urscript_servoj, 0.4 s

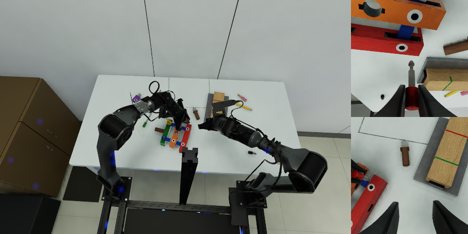R joints 48 74 -49 -32 41 54, 273 -123 191, 55 14 -82, 24 -97 0, 37. L joints -33 109 -78 -33 48 -102, 309 -8 127, 2 -54 -84, 100 -3 4, 13. Camera -179 21 1016, 49 3 -87, 4 -100 -1
servoj([0.8414, 1.2986, -0.8559, -0.5575, 0.7184, 0.9350]) # right
rq_move(161) # right
servoj([-0.5727, 1.9013, -1.3669, -0.5833, 0.8319, -1.7857]) # left
rq_move(221) # left

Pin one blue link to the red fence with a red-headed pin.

servoj([-0.5795, 1.9399, -1.3770, -0.5903, 0.8470, -1.8085]) # left
rq_move(255) # left
